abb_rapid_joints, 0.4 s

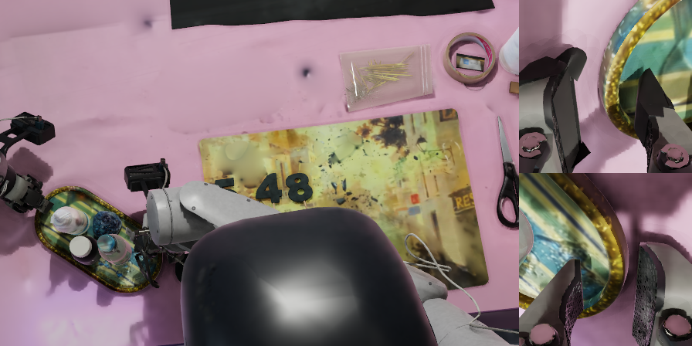R joints -54 -100 30 -70 -48 54 72, 294 166 20, -2 30 -95, 8 -95 -30, 25. L joints 38 -43 -30 -60 13 -30 -74, 398 356 16, -16 -25 -95, -53 -79 30, 23. Camera 103 21 1303, 22 -3 -97, -14 -99 0
T_ROB_R: MoveAbsJ [-53.6,-99.6,30.2,-70.2,-47.8,53.7,72.3], vmax, fine, tool0;
T_ROB_R: g_MoveTo 25.2;
T_ROB_L: MoveAbsJ [37.7,-43.5,-29.9,-59.5,13.3,-30.3,-74.3], vmax, fine, tool0;
T_ROB_L: g_MoveTo 22.8;

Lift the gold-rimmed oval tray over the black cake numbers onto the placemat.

T_ROB_R: MoveAbsJ [-53.8,-99.6,30.3,-69.5,-47.6,52.9,71.1], vmax, fine, tool0;
T_ROB_R: g_MoveTo 23.9;
T_ROB_L: MoveAbsJ [37.7,-43.4,-30.0,-59.5,13.3,-30.4,-74.2], vmax, fine, tool0;
T_ROB_L: g_MoveTo 23.7;
